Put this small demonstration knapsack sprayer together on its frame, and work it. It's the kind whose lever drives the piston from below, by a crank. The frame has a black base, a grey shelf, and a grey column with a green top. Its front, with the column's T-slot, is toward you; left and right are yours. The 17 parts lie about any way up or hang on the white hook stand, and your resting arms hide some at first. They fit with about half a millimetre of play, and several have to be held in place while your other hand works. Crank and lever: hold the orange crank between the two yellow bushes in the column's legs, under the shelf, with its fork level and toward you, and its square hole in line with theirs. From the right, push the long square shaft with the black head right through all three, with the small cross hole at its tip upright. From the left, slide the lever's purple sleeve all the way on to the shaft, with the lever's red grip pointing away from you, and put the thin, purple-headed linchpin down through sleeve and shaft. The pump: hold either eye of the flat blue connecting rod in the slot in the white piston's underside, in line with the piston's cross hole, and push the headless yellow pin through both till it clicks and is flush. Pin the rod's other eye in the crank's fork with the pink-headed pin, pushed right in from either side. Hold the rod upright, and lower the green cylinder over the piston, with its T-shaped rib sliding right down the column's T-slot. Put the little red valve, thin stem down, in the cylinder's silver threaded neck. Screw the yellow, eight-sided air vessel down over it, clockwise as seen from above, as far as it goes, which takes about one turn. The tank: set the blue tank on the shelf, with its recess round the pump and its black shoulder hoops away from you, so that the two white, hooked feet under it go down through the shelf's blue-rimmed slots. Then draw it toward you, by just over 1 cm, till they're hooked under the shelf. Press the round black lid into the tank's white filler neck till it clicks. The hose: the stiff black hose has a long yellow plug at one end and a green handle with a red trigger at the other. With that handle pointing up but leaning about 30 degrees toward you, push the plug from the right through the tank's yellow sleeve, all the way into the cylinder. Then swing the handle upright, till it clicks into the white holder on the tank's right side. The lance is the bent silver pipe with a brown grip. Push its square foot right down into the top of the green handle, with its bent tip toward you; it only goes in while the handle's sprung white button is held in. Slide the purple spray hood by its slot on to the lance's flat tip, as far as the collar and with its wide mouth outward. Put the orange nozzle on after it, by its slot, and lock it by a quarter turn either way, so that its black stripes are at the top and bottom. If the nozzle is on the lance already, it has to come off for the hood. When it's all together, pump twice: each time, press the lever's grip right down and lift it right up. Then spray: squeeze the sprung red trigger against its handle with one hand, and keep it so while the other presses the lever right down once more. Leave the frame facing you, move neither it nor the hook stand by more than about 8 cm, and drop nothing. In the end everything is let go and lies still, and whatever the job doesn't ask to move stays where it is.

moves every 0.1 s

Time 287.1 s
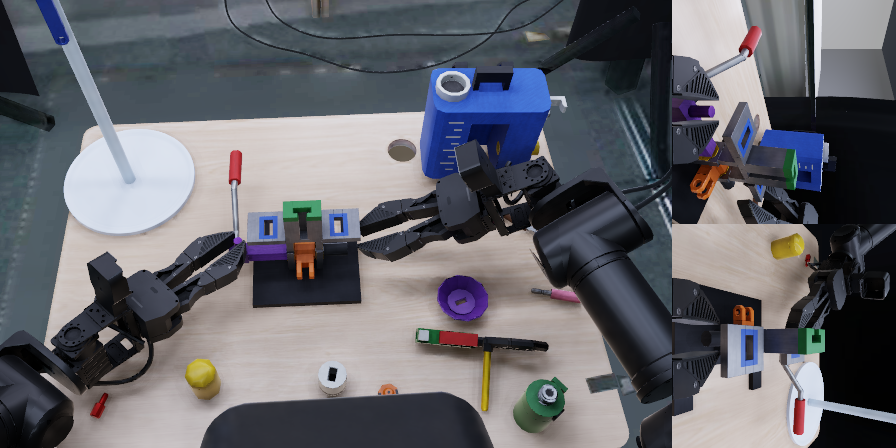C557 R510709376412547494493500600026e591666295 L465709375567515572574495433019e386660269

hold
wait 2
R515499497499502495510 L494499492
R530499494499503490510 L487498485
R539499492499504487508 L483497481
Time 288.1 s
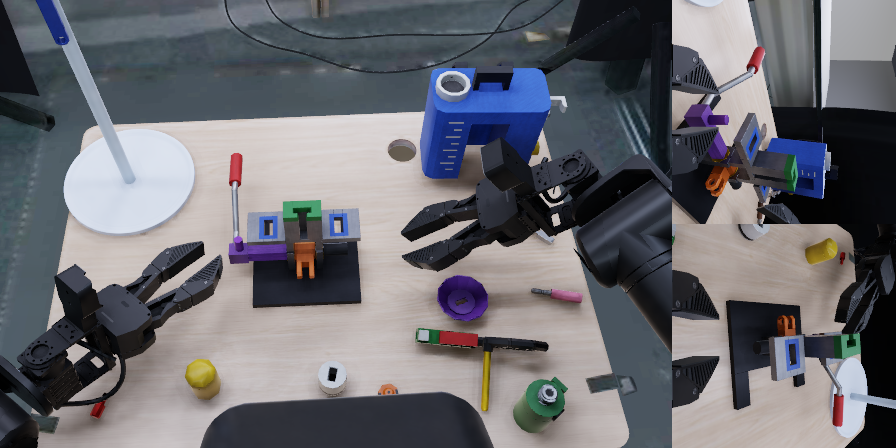C557 R529709372424565498501504600036e605660289 L455706369562519576578493438034e379652262

R524499495499503492500 L492474503501495499506
R523500495500502492500 L493473507500494499500
R529501493499503490500 L489467513498491500500
R536500493499504488500 L487457516498490501500
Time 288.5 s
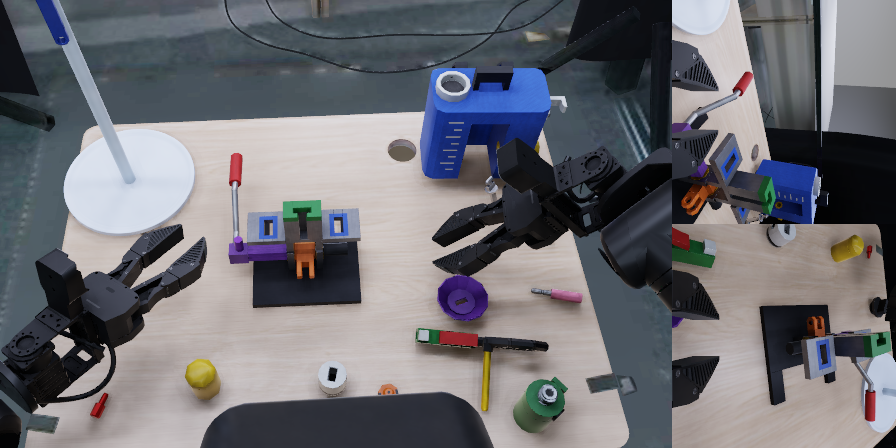C557 R540709370433575500506505600036e612655286 L450697372553523582585492448038e375645259

R525499495499502492500 L493465511500493500500
R525499495499502492500 L494466511500493500500
R530500493499503490500 L489466512497490500500
R535499492499504488500 L487456515499489500500
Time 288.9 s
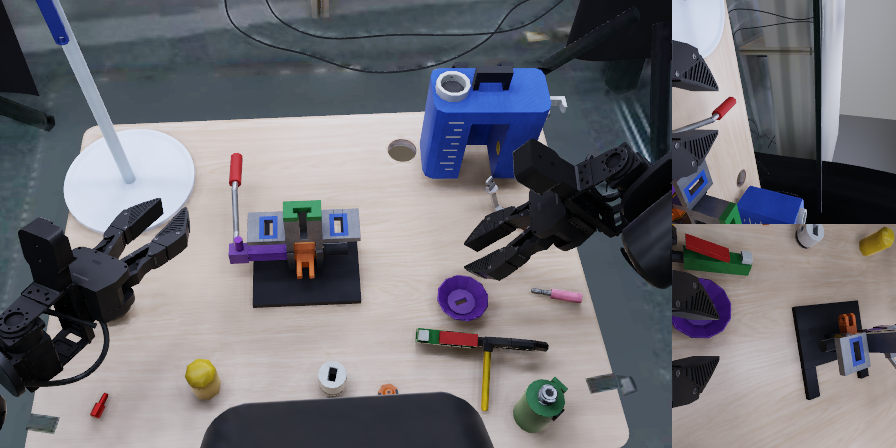C557 R551708368444583502511505599036e617650284 L445687376541528587591491460038e372638257

R525500494499502491500 L494466511500493500500
R525500494499502492500 L494467511499493501500
R530500493499503490500 L489464513498490501500
R536500492499504488500 L488455515499489501500
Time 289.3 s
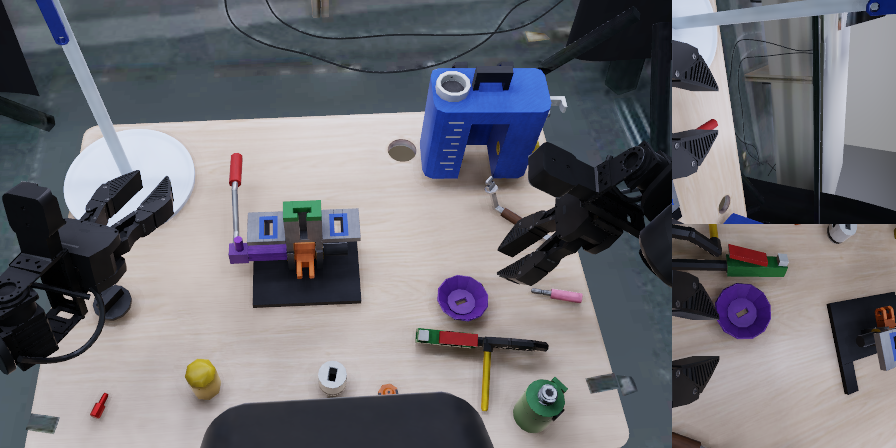C557 R561708366454589503515505599036e621646282 L441678379530532590595491471038e371634256

R524500493499502492500 L493466511500493500500
R525500494499502492500 L493465511500493500500
R531501493499503490500 L488465512498490501500
R535500492499503488500 L488455515499490501500
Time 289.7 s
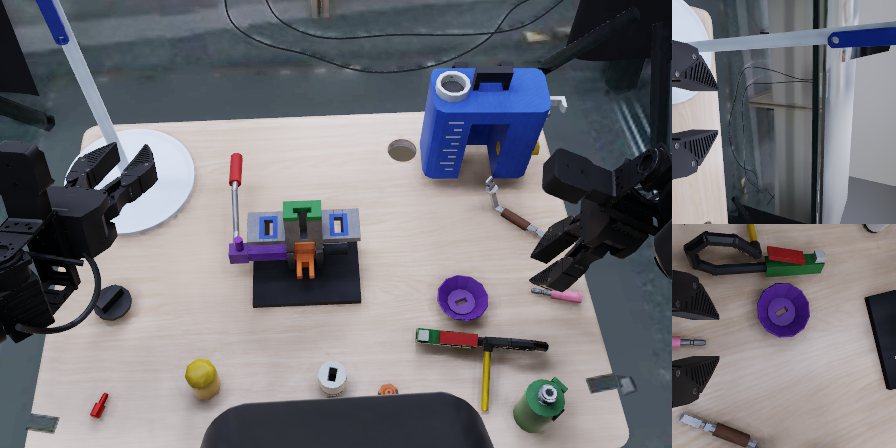C557 R572709363466594503520504598036e624641280 L436668383517538591598491485038e371631258

R524500494499502491500 L493465511500493500500
R524499494499503492500 L493465511501493501500e503503509
R530500492499503490500 L490465512498491501500e505504514
R535500492499503488500 L487458514498489500500
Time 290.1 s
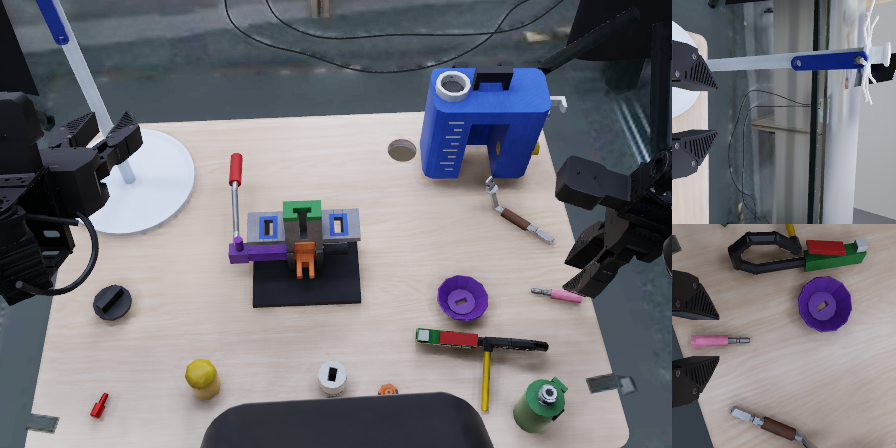C557 R586709360481598503525502597036e626637278 L431655388503543590600493500038e372631263

R524500494499502492500 L490465512500492500500
R510500497499501497500 L491465512501492500500
R503500499 L487465512498490501500
L488458514499490501500
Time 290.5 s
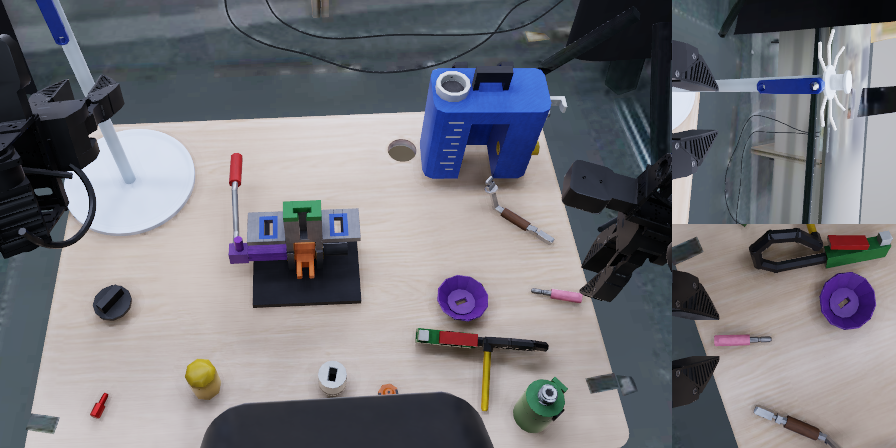C557 R590709359486599502526501597036e627636278 L426645392490547588599495514038e375631271

L491465511500492500500
L492471509500493500500
L492475508500494500500
L494475508500495500500
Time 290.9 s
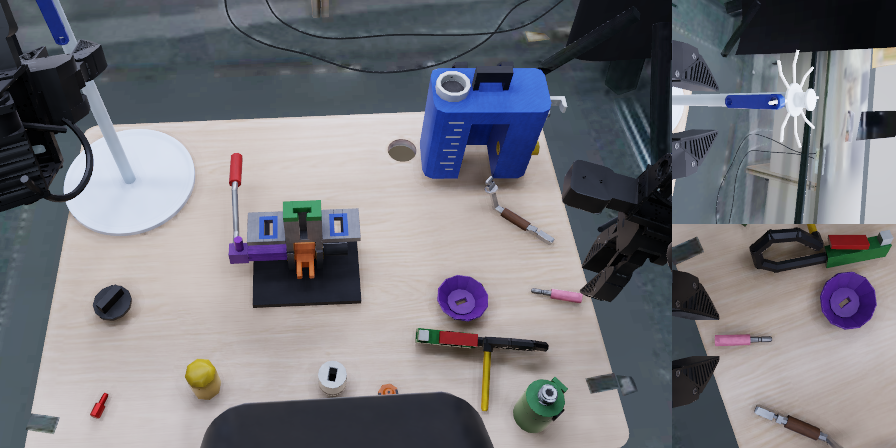C557 R590709359486599502526501597036e627636278 L423637394482548586597496522038e378630278

L494479506500495500500
L496481505500496500500
L497485504
L498486503501498500500
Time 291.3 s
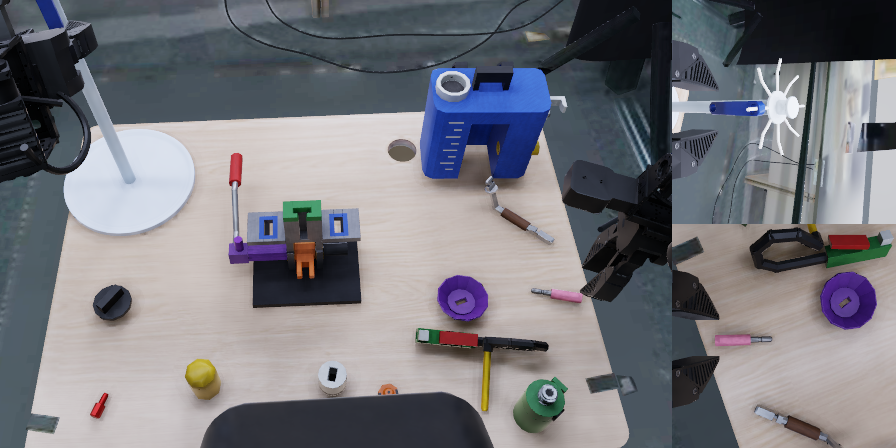C557 R590709359486599502526501597036e627636278 L420632396477550584596498528038e380628282

L497487503501497500500
L499488503500497499500
L498489503
L499490502
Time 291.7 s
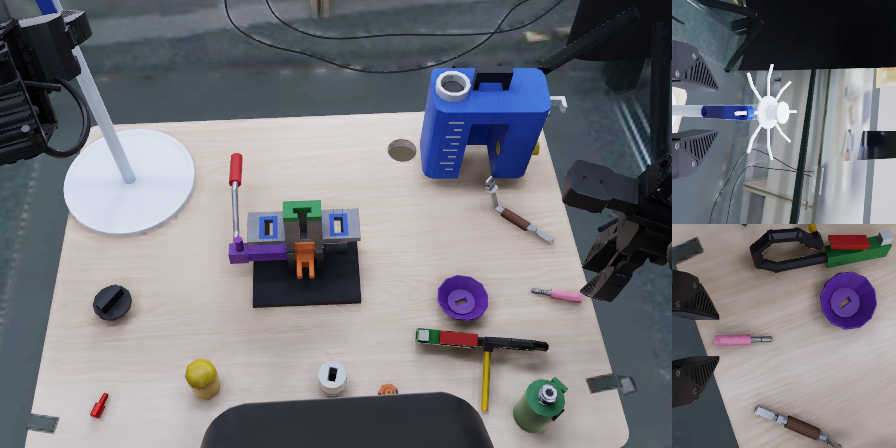C557 R590709359486599502526501597036e627636278 L419629397474551582595498531038e381627284

L499492501
L501494500
L501494500
L501494500
L501494500
L501495500
L501495500
L501495500
L501495500
L501496500
L501496500
L501496500
L501496500
L501496500
L501496500
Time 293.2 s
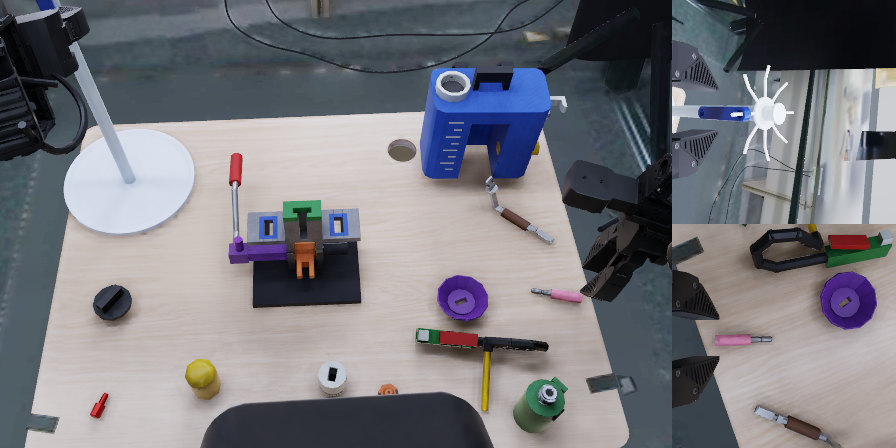C557 R590709359486599502526501597036e627636278 L419628398474550583595498531038e382627284

L501497500
L501498500
hold
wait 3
R498512501 L498508508500499501500
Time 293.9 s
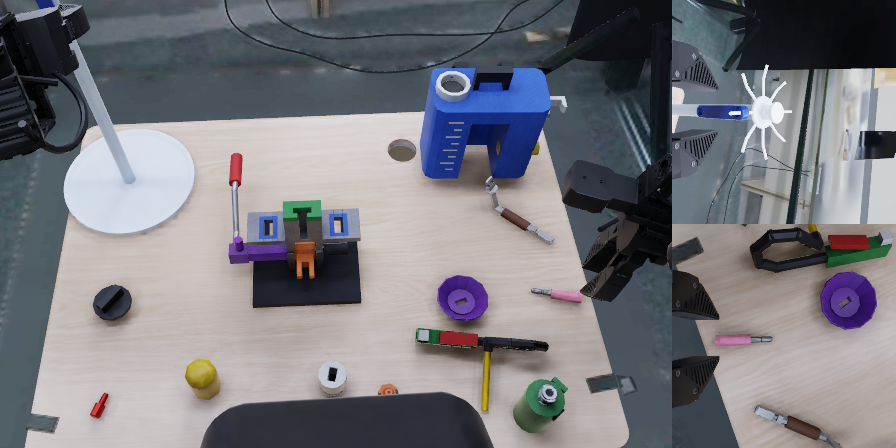C557 R590709360486599503526501596036e627636278 L419627398474550583595497531038e382627285

R497522502501499500500 L496515515
R496524500 L497519514
R497519499 L496516511
R497516500499499500500 L497512510
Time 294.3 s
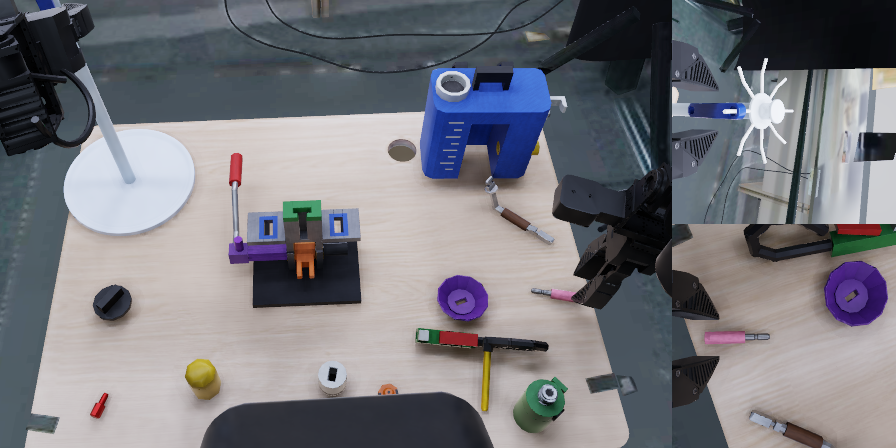C557 R589717360486599503525501597036e625639278 L418632403473549583595498532038e383628286

R497515500 L497511509500500501500
R498512500 L498510507
R498508501 L499509504
R498508500 L498508504
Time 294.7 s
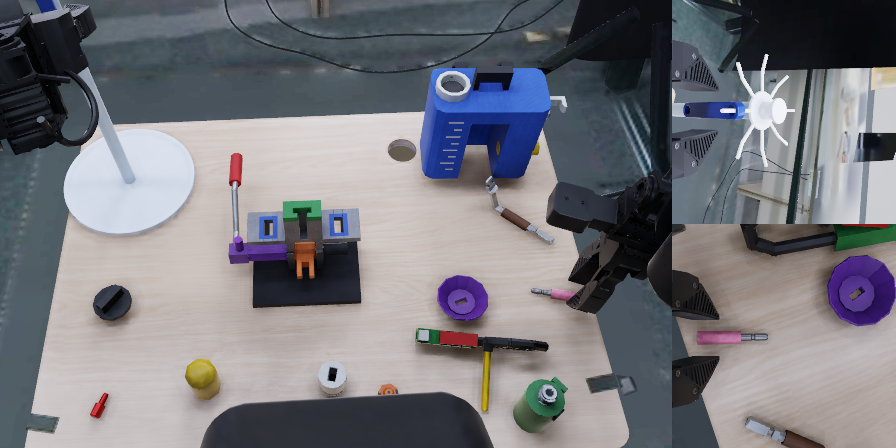C557 R588721361486599502525501597036e624641279 L417634406473549583595498532038e384629287

R498508500 L498507506
R498509499 L498507506
R498509500 L498507506
R498506500 L498506504
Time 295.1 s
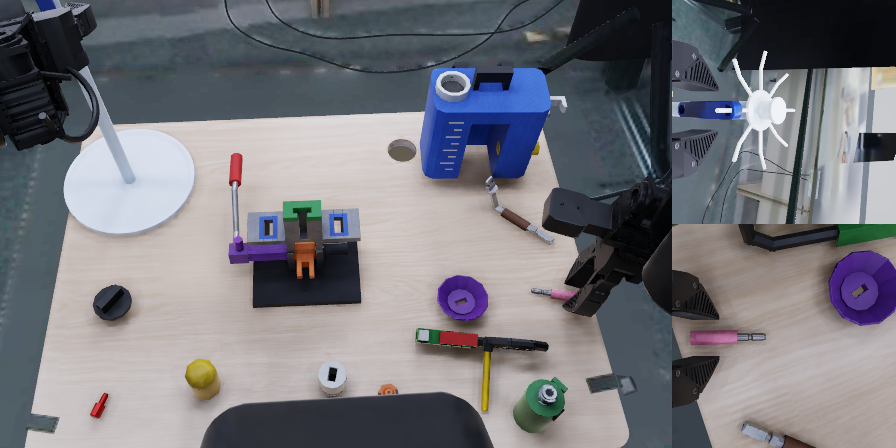C557 R588724361486599502525501597036e624642279 L417635408473549583595498532038e384629288

R499503500500499500464 L499505502499500501462
R499501500500499500464 L500503500499500501462
R499501499500500500473 L499502500499500500472e498496499
R499501499500500500487 L499502500500500500485
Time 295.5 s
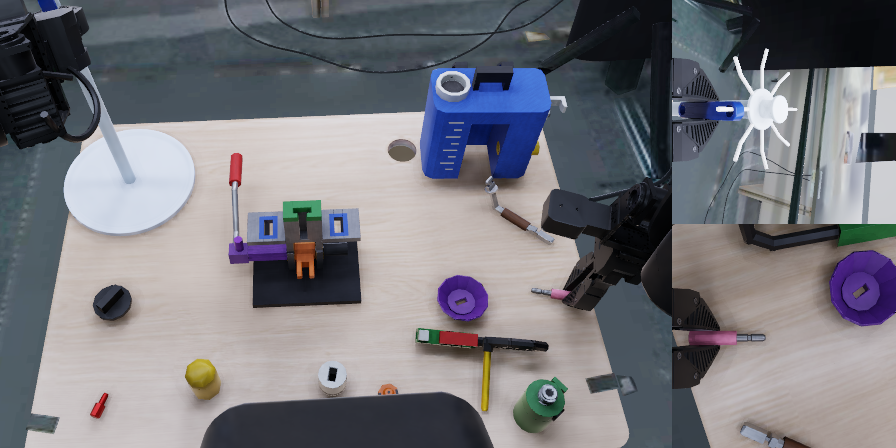C557 R588724361487599502524501597013e624643279 L417636408473549583595498532016e385629288

R499501500500500500487 L498502500500500500485
R499501500500500500487 L500502500500501500485
L500502500
L499502500
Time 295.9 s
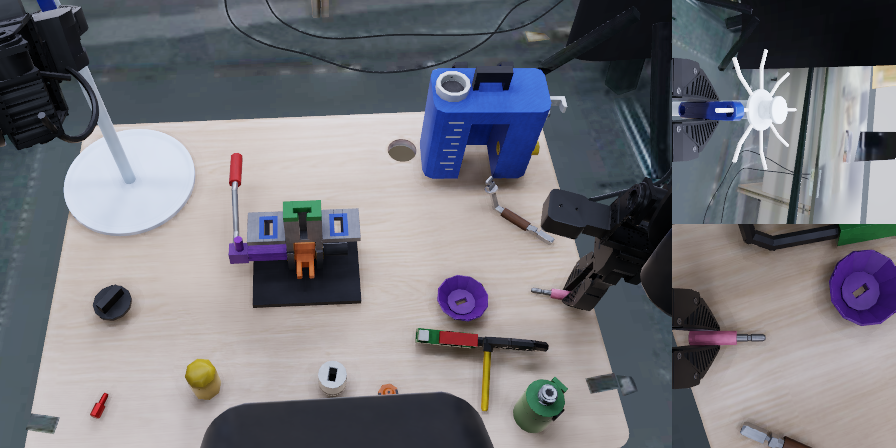C557 R588724361487599502525501597014e623643279 L417636408474549583595498531016e384629288

L499502500
L499502500
L499502500
L499502500
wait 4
L501499498496500499490
L501497495493500497490
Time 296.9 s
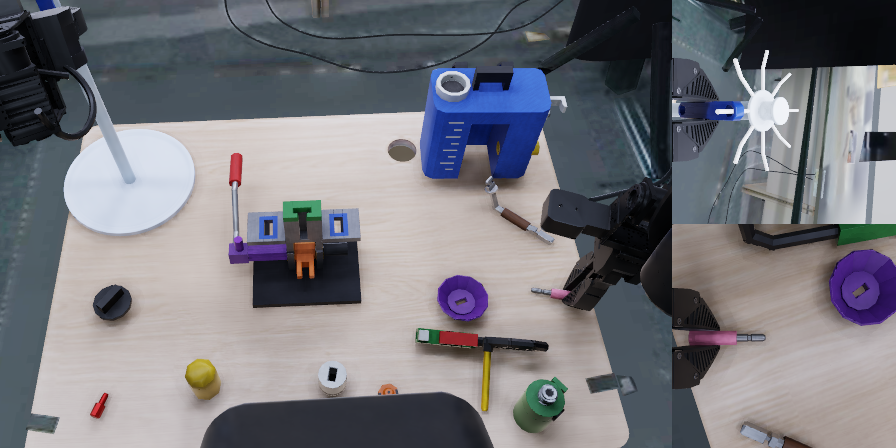C557 R588724361487599502525501597014e623643279 L417636408474551582595498531016e384628288

L500500500500500500490
L500500500500500500490
L503504497
L501499499
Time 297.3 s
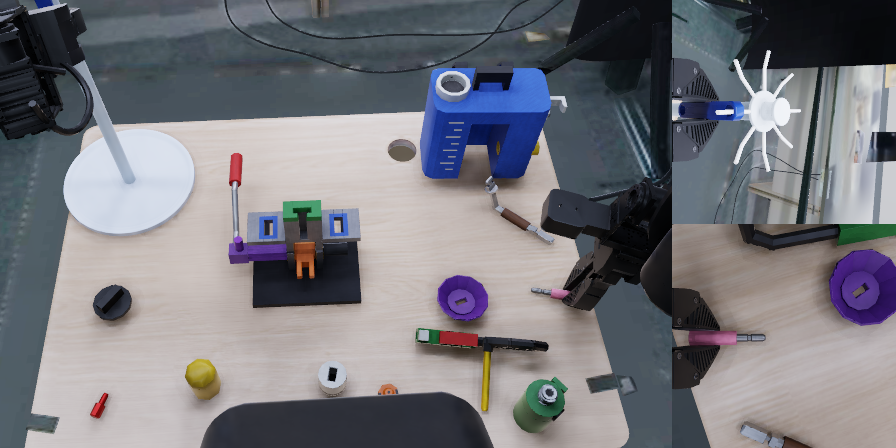C557 R588724361487599502525501597014e623643279 L417636407475553581595498531016e385627288

hold
hold
hold
L501497500
L501496500
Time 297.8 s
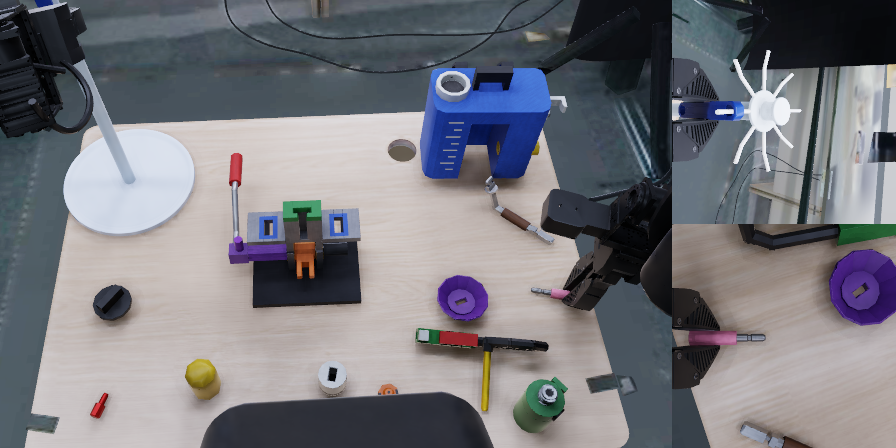C557 R588724361487599502525501597014e623643279 L417636407475554580595498531016e385627289

L501495498498500499490
L502496496497500499490
L502495496497500499490
L502495496496500498490
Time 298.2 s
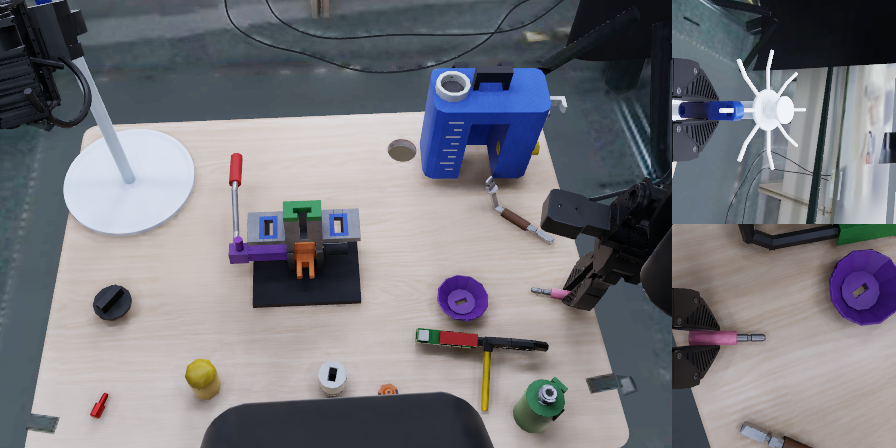C557 R588724361487599502525501597014e623643279 L417636405476559577595498531016e385626290

L501494495496500498490
L501494495496500498490
L502494495497500498490
L502494495e498489499
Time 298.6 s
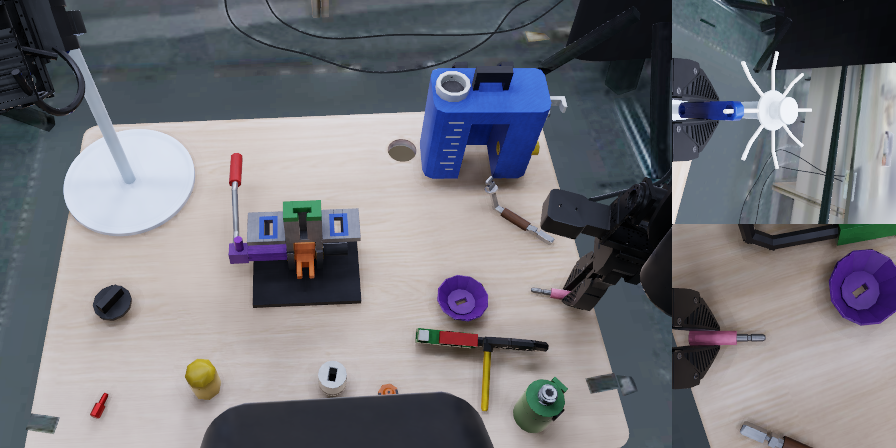C557 R588724361487599502525501597014e623643279 L418635403478564574595498531016e386624291

L502494494499500500490e496489496
L502494494
L502495496
L502496496
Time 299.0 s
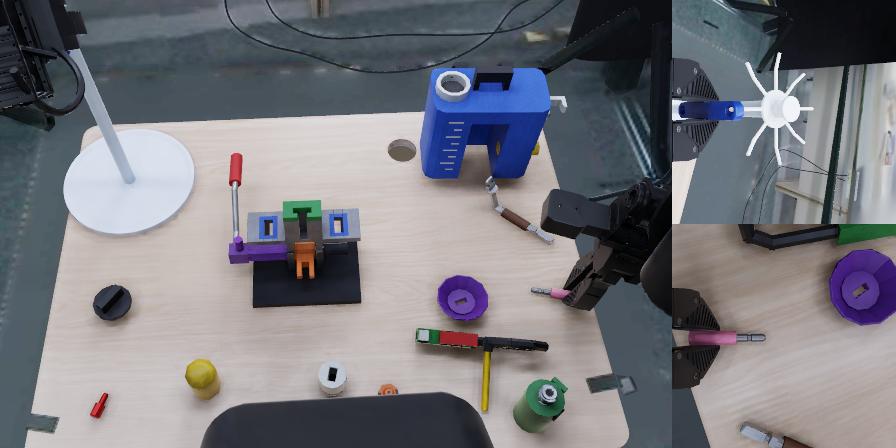C557 R588724361487599502525501597014e623643279 L419634401478565573595498531016e385621290

L502496494
L502496495
L501496496500500499490e496491495
L501496495e495489495
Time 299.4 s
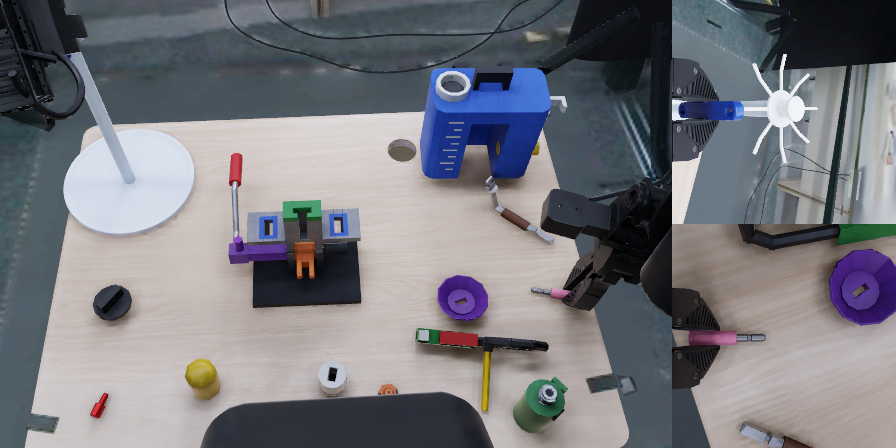C557 R588724361487599502525501597014e623643279 L420633399478565572595498531016e384620289

L501495496
L502497498
hold
L499498500
L499498500
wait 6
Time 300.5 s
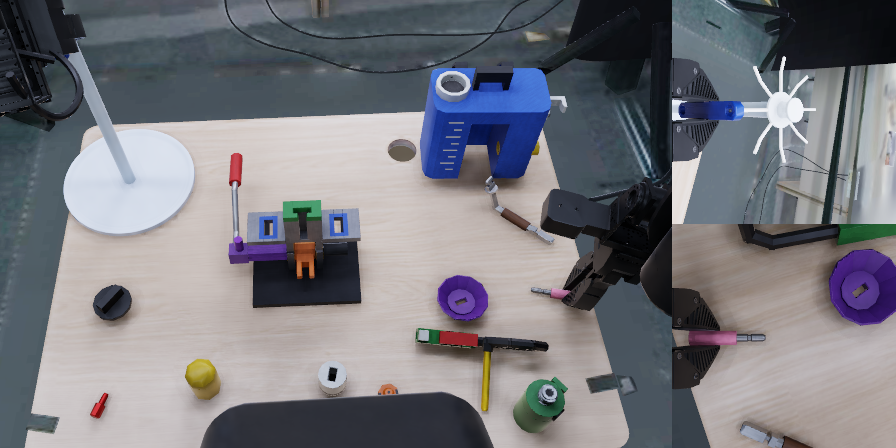C557 R588724361487599502525501597014e624642279 L420632398478565573595498531016e383618287

R500485499 L508498485500501500490
R500471499 L515496470501503500490
R494460504504499500490 L527495469502512502490
R486459505506498501490 L534496474503520503490
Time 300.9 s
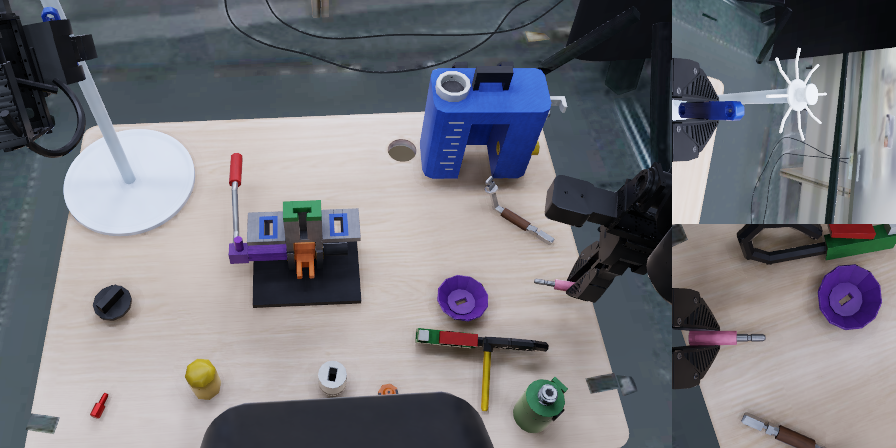C557 R586714360486599504524500597014e625640279 L428631389486563576598498520016e380619282

R466474506511495501490 L536495479504523503490
R451488508516493500490 L533494481504522504490
R440498503516492501490 L533496482504522504490
R439500502516492501490 L534496483504522504490
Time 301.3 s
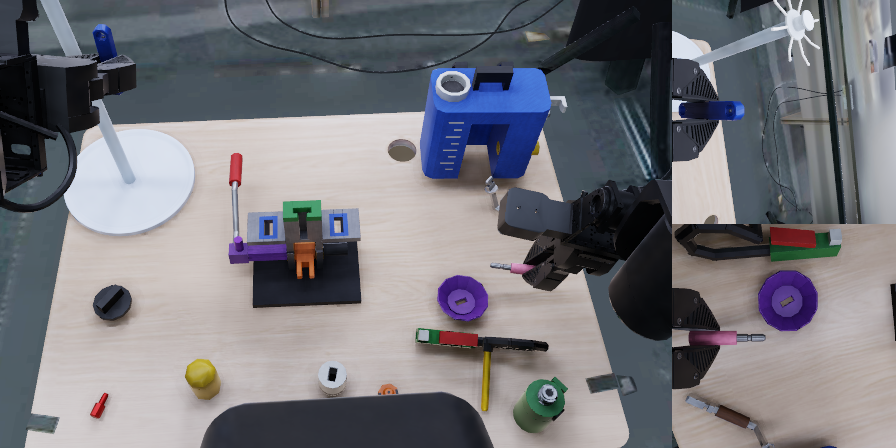C557 R570709364485597521517481597014e624642279 L441629382506559580600502491016e377618278

R440501502516492501490 L533500483504522504490
R439502501515492501490 L533504483505523504490
R440503501515492501490 L531515483505522504490
R439503502516492501490 L532524483505522505490
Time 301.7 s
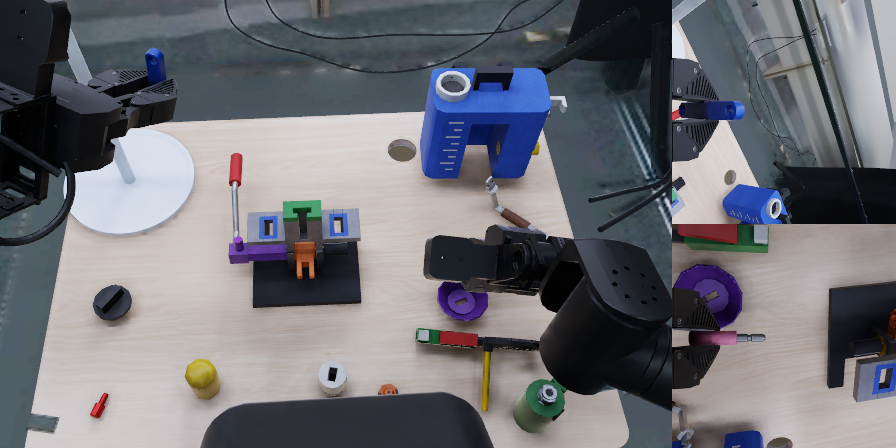C557 R544710366481587545507456589014e616653282 L456632375532553578589511456016e375619274

R440504502516492501490 L531538483505521505490
R439506501515492501490 L529547483506519504490
R440506502515492501490 L526556483505517504490
R441506503515492501490 L525561483504516504490
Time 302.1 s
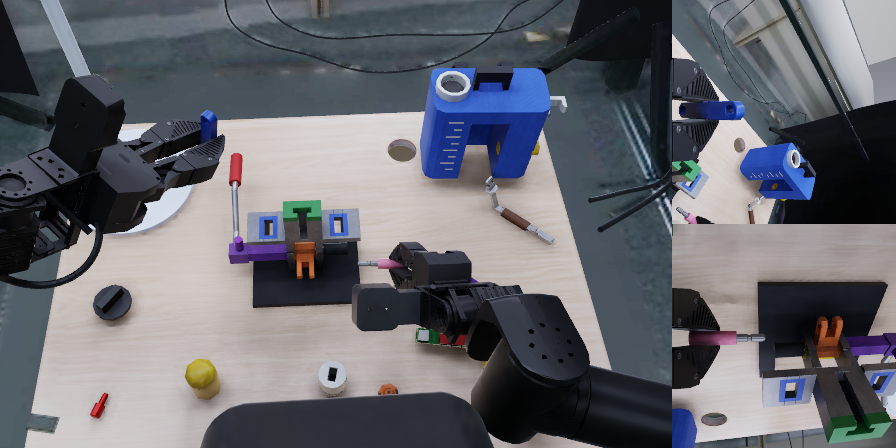C557 R521711368475574562499436577014e606663285 L467648370549547573574523436016e373625268

R455513501510495500490 L523561485504515504490
R469519499505497500490 L523562484504515504490
R486512500 L523561485504515504490
R496505500 L522562485504515504490
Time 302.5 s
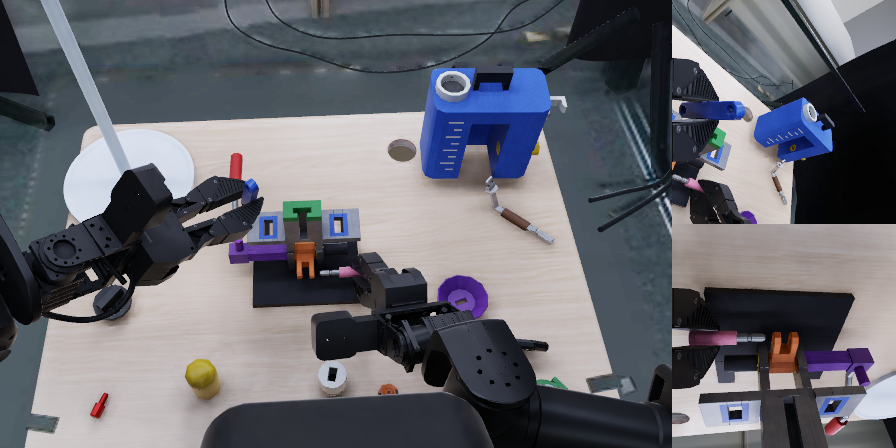C557 R510717367472570566496431572014e599668286 L475667366560545567558533426016e373631267

L522561486504515504490e509531503
R501499502 L521561486504514503490e511533505
R501499501 L521559487504514503490
R501499501 L520560487504514504490
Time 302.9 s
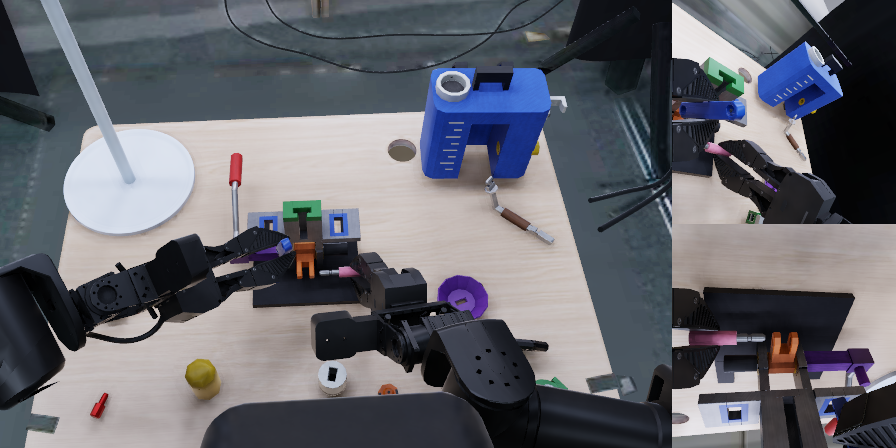C557 R510717368472570566496430572014e599668286 L485692361572542555536545418016e378644270

R501499501 L521559488505514504490
R501498501 L520560488505515504490
R501498502 L511538492502508502490
R501498501 L501516498e505510499
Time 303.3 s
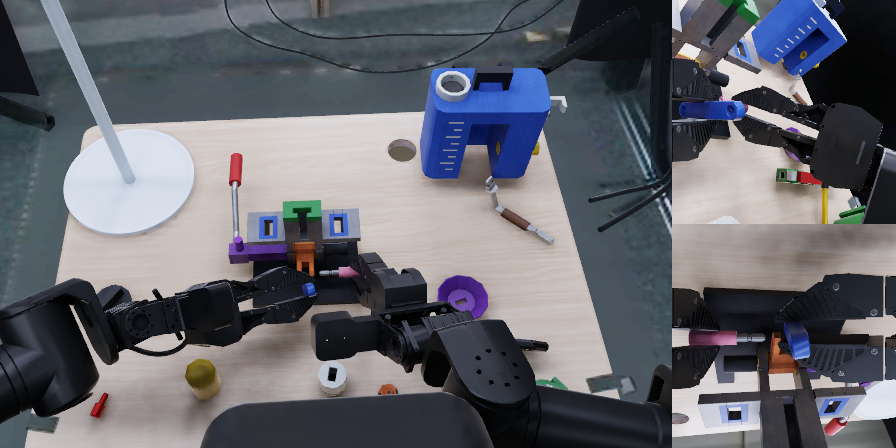C557 R510717367472570566496430572014e599668286 L492709357578543546521550416016e384653274

R501499501
R501499501
R501499501
R501499501
R501499501
R501499501
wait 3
L499502502
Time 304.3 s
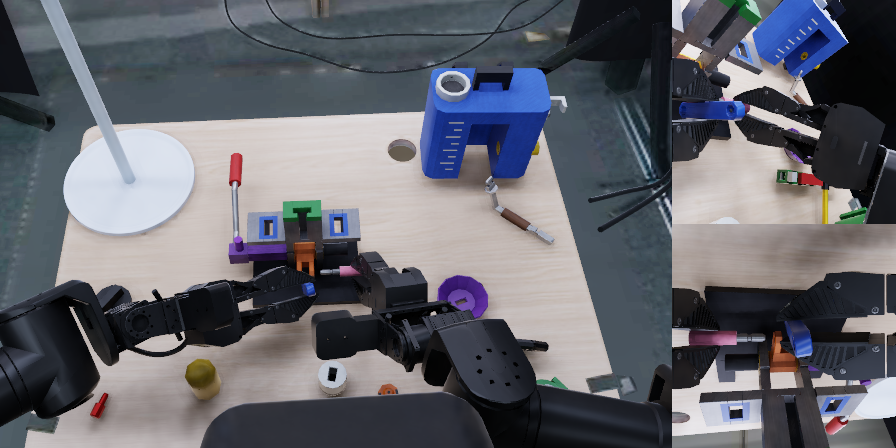C557 R510717368472570566496430572014e599668286 L492709358578542546522550416016e384654273

L498503504
L499502505
L500500505
L500499505
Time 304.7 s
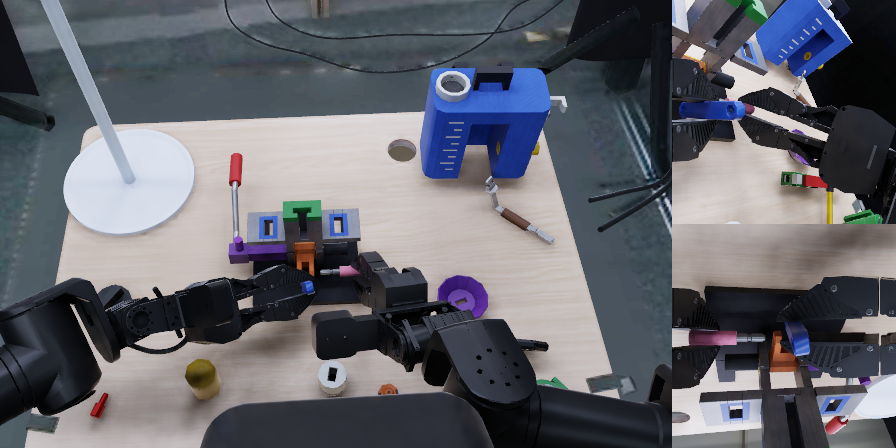C557 R510717368472569566496430572014e599668286 L491711359578543546522550416016e385654274

L500498506
L501498505
L503497503
L503497503
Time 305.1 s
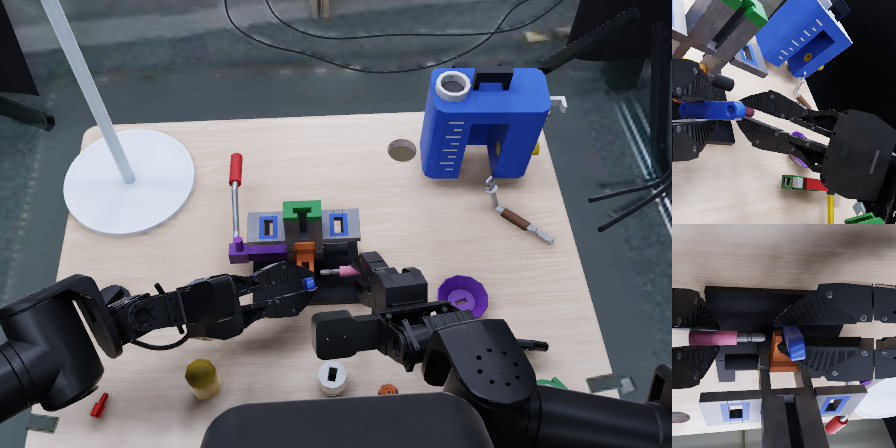C557 R510716368472569566496430572014e599668286 L492711360578543546522550416016e386655275

L502498503
L500498504499504500490
L499498505499507500490
L497497508501508499490
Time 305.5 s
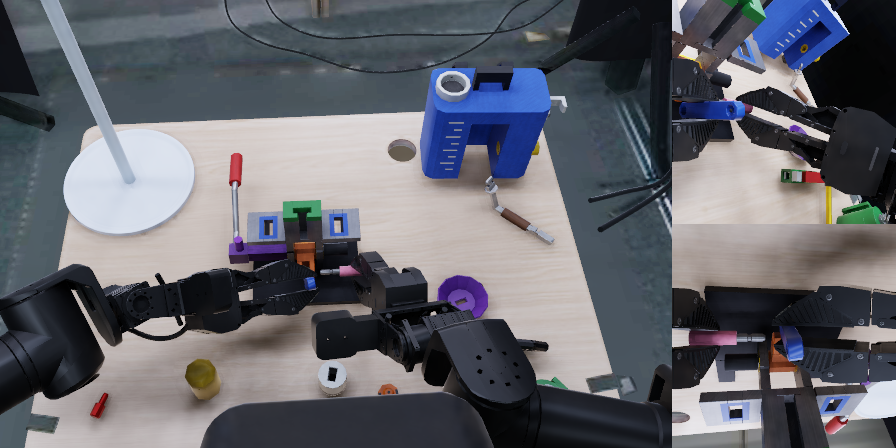C557 R510716368472569566496430572014e599668286 L492711360580544540517549414016e387655277

L497497508501510499490
L496497510501509500490
L495496512501508500490
L497497509501504500490
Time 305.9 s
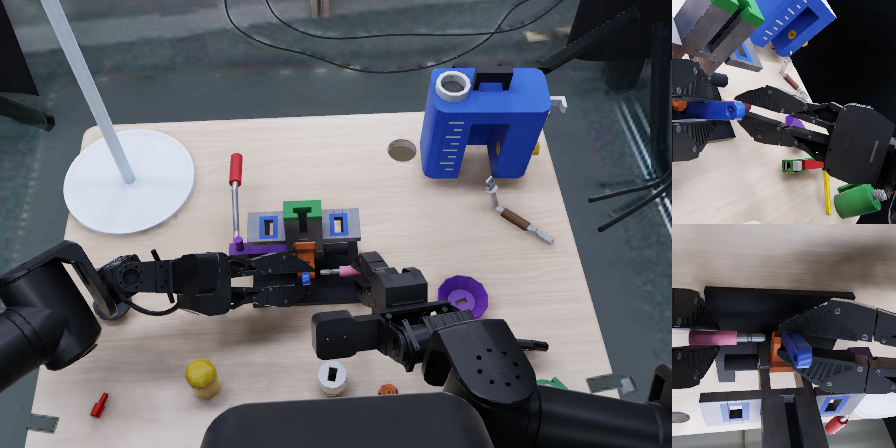C557 R510716368472569566496430572014e599668286 L491711363586543528504549413016e392656282

L498498506
L499498502
L499498502
L499498502
L499498502
L499498501
L499498501
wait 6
L500499501
L500498502500501502490
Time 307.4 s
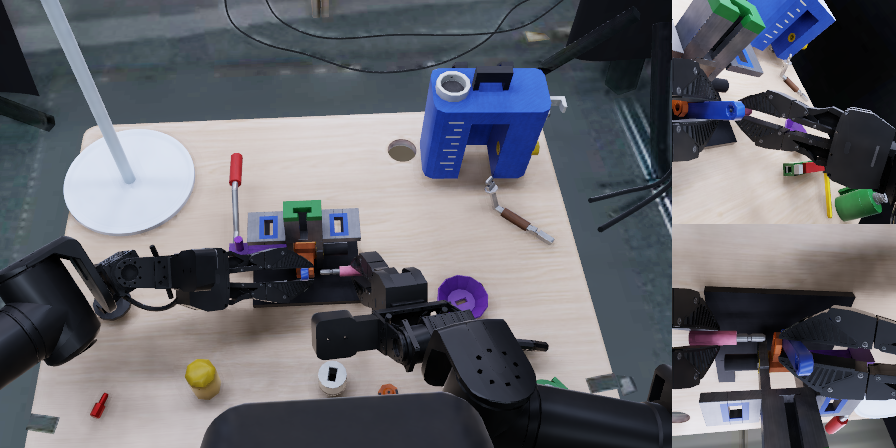C557 R510716368472569566496430572014e599668286 L491710364585543529504550413016e392656282

L499498502
hold
hold
hold
R498498500500501499490
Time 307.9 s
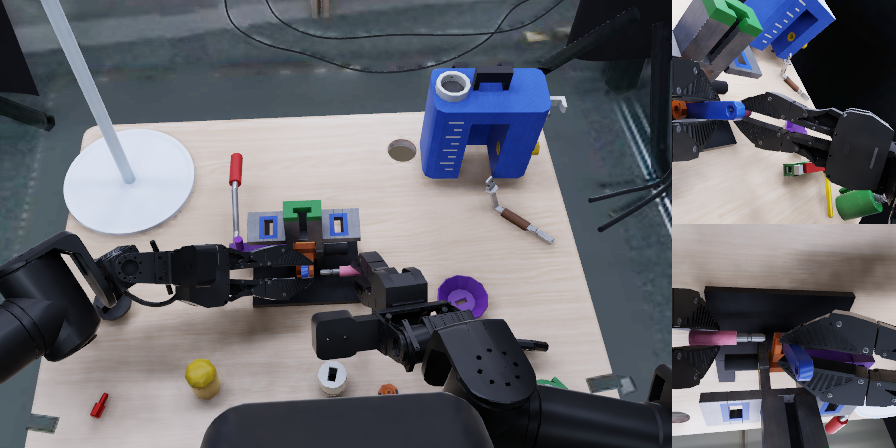C557 R510716368472569566496430572014e599668286 L491709364585544528503550413016e392656283

R496497500
R492497499
R494498499500501500490
R494500499
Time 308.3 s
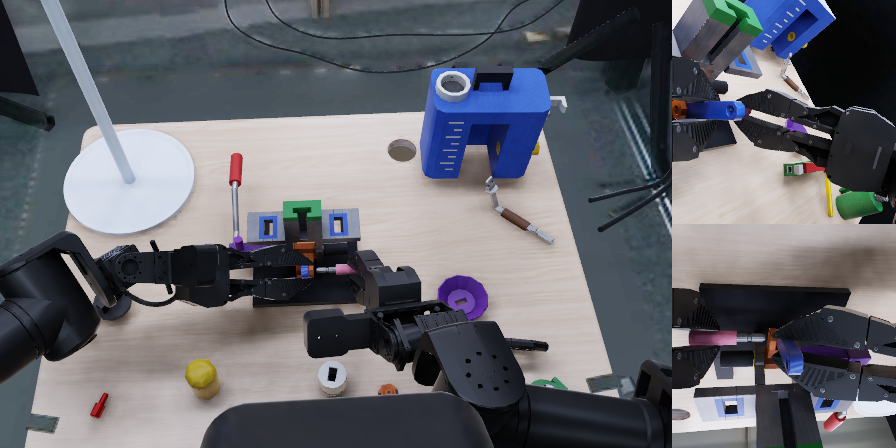C557 R508715368473570567497430571014e596669288 L491709364585544528503550413016e392656283

R493500499
R493501500
R493500500
R495500500
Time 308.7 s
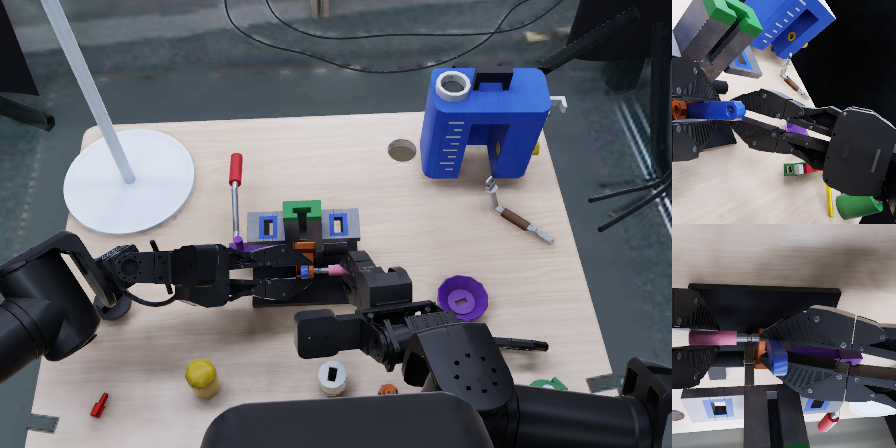C557 R506715367474570567497430572014e594669289 L491709364585544528503550413016e392656283

R495501500
R493500500
R494500499
R494500500e493506497
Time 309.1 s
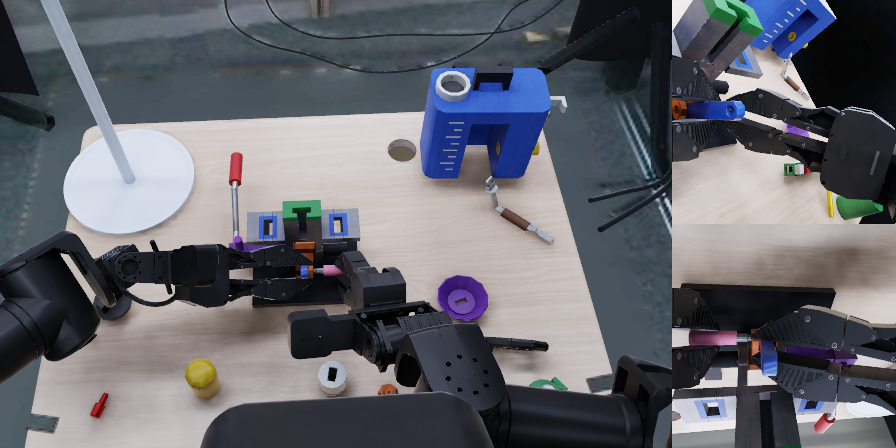C557 R504715367474570567497430572014e592670290 L491709364585544528503550413016e392656283

R492500500e491507497
R492500499
R493500499
R492500500
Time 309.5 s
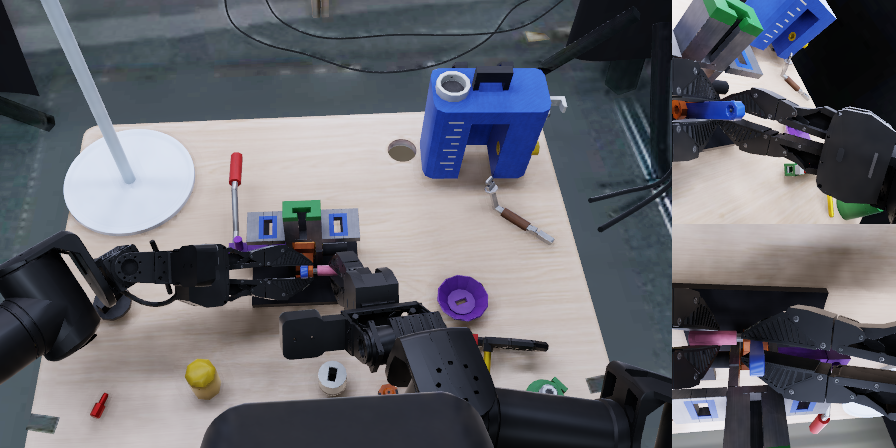C557 R501715367474570567497430572014e589672289 L491709364585544528503550413016e392656283

R493500500
R496500500
hold
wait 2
R499500500500500500514
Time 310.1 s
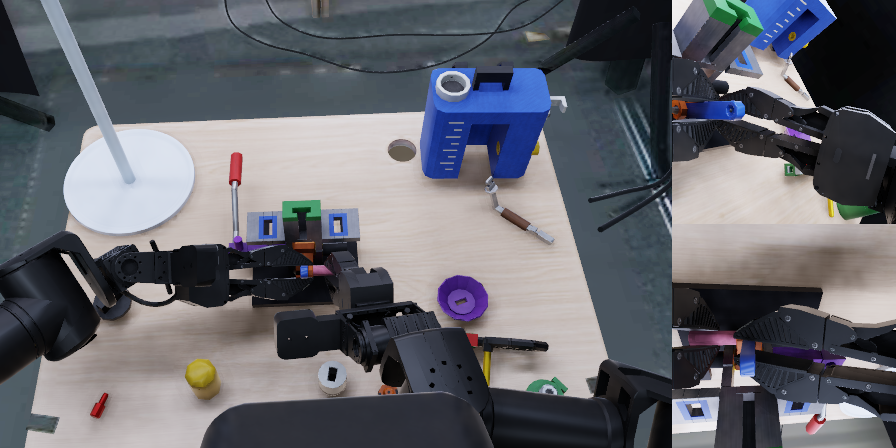C557 R500715367474570567497430572014e588672290 L491709364585544528503550413016e392656283

R499500500500500500510
R499500500500500500508
hold
hold
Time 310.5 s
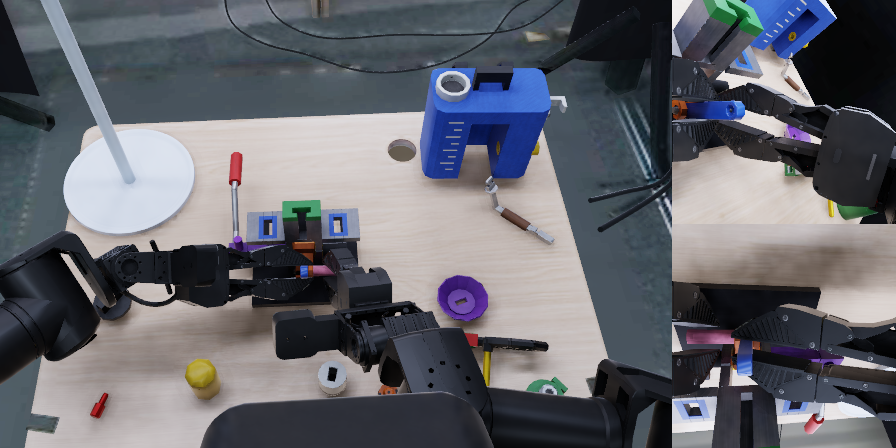C557 R500715367474570567497430572022e588672290 L491709364585544528503550413016e392656283

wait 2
R505490490
R508480480
R507477481495496505538
R506480486490493509538
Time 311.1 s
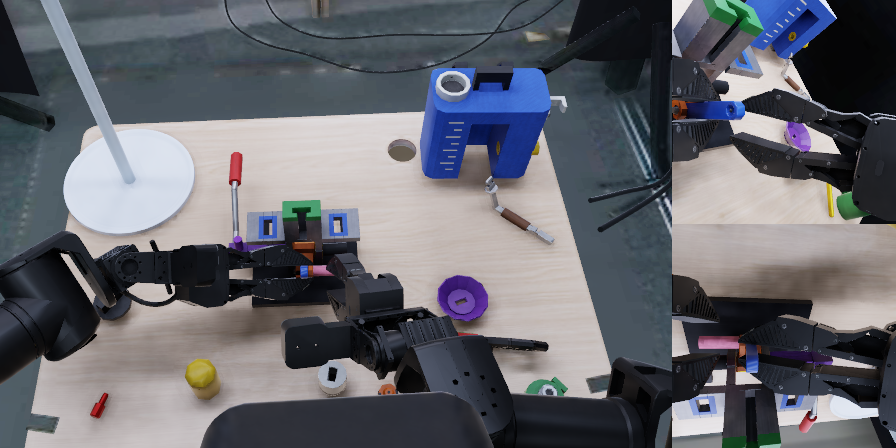C557 R502709360468572561497435576039e593669289 L491709364585544528503550413016e392656283

R511482500487493512529
R508487505485492514512
R511489508484493514500
R512492505484493513500
